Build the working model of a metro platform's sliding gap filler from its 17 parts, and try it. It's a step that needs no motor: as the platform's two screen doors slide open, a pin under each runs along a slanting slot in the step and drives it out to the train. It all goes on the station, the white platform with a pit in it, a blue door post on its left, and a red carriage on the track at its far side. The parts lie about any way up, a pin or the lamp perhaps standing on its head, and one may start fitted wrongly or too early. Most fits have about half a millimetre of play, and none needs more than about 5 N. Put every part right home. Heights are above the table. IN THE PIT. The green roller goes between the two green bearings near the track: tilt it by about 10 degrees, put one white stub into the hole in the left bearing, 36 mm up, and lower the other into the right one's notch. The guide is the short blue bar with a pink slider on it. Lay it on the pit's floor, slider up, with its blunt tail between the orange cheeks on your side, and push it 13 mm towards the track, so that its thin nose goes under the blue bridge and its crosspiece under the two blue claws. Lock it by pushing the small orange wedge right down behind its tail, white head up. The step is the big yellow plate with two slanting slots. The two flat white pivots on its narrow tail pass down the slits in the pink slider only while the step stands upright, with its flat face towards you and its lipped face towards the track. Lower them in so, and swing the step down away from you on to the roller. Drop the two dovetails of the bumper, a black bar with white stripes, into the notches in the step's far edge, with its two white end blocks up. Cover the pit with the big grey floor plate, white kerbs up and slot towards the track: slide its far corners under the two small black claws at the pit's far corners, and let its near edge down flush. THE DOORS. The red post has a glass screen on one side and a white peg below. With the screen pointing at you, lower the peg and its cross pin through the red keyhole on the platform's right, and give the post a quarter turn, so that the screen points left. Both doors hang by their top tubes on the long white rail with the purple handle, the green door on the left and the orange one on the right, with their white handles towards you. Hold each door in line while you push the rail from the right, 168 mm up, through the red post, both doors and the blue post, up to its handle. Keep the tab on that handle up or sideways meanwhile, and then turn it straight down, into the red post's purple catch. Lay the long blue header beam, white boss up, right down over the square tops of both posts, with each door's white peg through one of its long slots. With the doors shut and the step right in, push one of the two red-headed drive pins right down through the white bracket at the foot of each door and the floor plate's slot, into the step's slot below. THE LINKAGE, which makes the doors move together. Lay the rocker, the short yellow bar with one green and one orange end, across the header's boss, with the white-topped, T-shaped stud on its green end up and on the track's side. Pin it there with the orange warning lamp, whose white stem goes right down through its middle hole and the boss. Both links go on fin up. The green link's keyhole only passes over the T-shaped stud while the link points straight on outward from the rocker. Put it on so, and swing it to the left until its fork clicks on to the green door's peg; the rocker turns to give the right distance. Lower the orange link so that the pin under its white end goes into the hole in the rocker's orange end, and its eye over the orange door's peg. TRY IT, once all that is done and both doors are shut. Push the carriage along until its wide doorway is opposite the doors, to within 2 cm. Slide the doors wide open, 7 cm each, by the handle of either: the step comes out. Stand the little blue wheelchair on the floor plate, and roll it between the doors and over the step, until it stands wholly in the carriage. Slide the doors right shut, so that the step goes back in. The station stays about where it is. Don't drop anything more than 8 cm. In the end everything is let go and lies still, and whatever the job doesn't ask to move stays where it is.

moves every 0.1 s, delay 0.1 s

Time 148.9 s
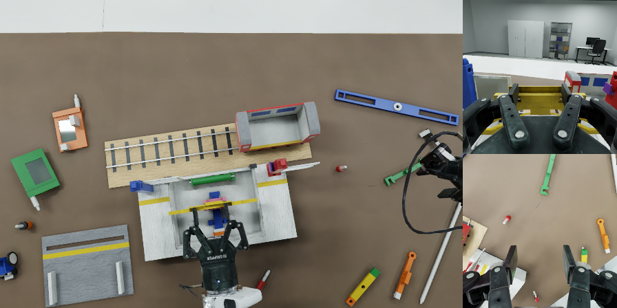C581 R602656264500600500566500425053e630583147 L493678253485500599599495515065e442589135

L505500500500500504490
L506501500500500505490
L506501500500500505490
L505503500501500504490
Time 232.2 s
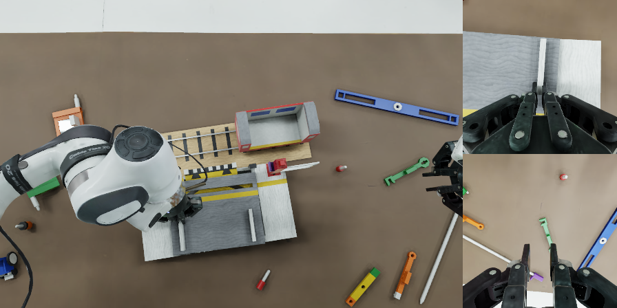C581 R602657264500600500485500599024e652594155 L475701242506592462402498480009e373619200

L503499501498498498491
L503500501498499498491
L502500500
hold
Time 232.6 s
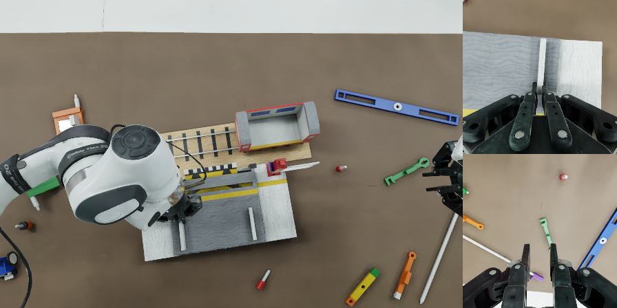C581 R602657264500600500485500599024e652594155 L475701242508592461402499479009e372619200

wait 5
L502500500
L502500500500503501491
L502500500500503501491
L502500500500504501491
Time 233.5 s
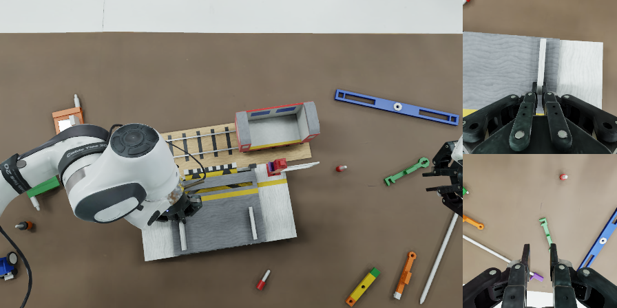C581 R602657264500600500485500599024e652594155 L475701242508591460402499479009e372620201

L503500501500503501491
L503499501
L503499501
L503499501
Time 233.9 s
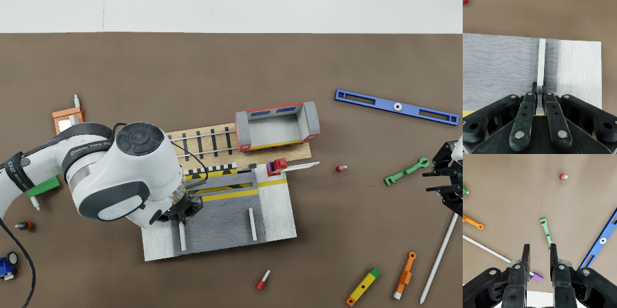C581 R602657264500600500485500599024e652594155 L475701242506591459402498481009e374620201

L503499501
L503499501
L503499502
L503498502
L503498502
L502498502
L502498502
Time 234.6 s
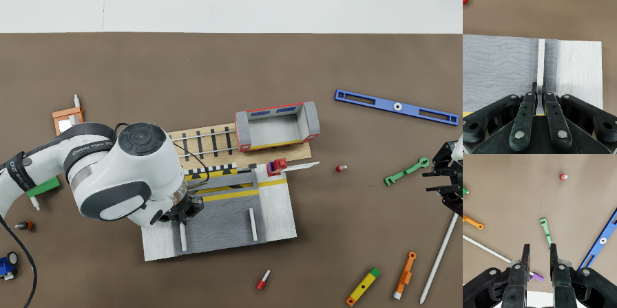C581 R602657264500600500485500599024e652594155 L475702242505591459402498482009e374620202

L500499503
L498499503
L497500502
L497500501
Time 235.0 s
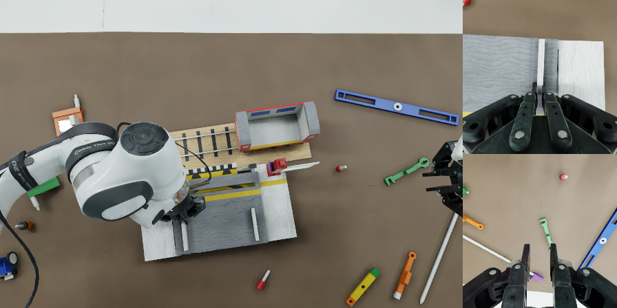C581 R602657264500600500485500599024e652594155 L476701242506591459402498482009e375620202

L497500500
L498500500
L498500500
hold
hold
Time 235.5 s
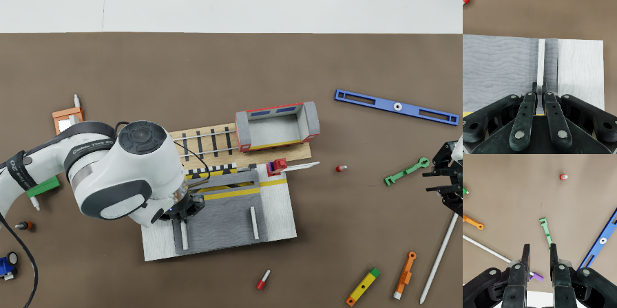C581 R602657264500600500485500599024e652594155 L476701243506591459402498481009e374620202

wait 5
L499501498
L498502498
L497503499501499500491
L496503499
L496502500
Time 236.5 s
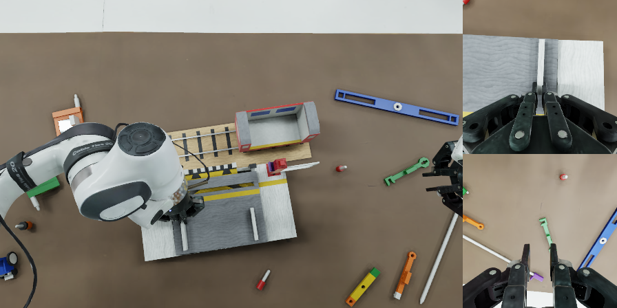C581 R602657264500600500485500599024e652594155 L476702242507591460402499481009e374620201

L497501500
L498501501
hold
L499502501502499502491
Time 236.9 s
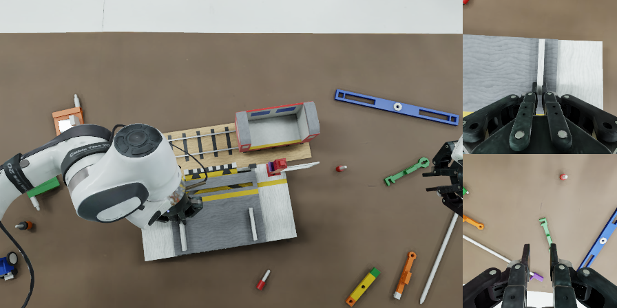C581 R602657264500600500485500599024e652594155 L475702242507591460402499481009e373620201

L499502501502499502491
L500502501502499502491
hold
L500501501501500502491
L500502500501500502491
